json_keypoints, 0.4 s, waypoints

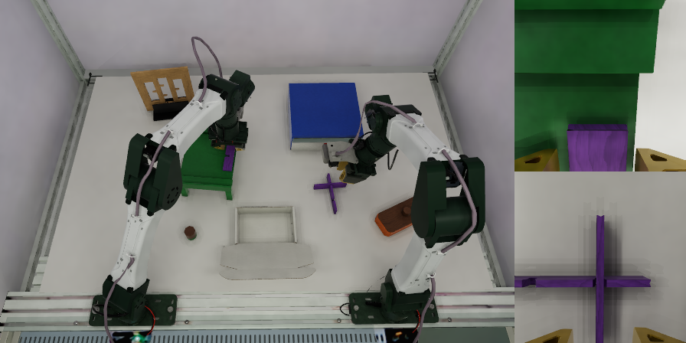R 323 -211 83, -1 42 -91, 100 7 2, 24. L 413 83 76, 8 0 -100, -9 -100 0, 33. Camera -168 6 954, 50 0 -87, -1 -100 -1
{"right": {"points": [323.8, -261.3, 192.3, 300.8, -212.4, 82.9, 344.4, -209.1, 84.0]}, "left": {"points": [404.1, 83.7, 195.3, 410.6, 57.2, 75.5, 415.6, 109.6, 75.8]}}

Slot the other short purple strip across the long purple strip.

{"right": {"points": [323.9, -261.3, 192.3, 300.7, -212.4, 82.9, 344.7, -209.1, 84.0]}, "left": {"points": [405.0, 83.2, 195.3, 412.1, 62.6, 75.5, 416.0, 103.2, 75.7]}}
